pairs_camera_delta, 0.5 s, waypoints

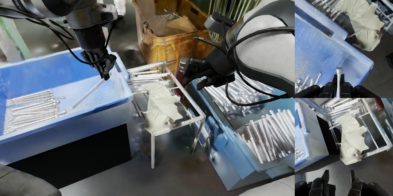R 131 -40 551, -38 39 84, 92 27 29, 45. L -140 -73 628, 14 72 68, 83 29 -47, 9. Camera 820, 0 -67 -74

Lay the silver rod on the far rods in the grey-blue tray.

R: position x=-85 y=+4 z=+3 rotation rx=-4.6 ry=-7.9 rz=+4.9 grip=-1 | L: position x=+83 y=-2 z=-15 rotation rx=-4.9 ry=-3.4 rz=-19.7 grip=-9
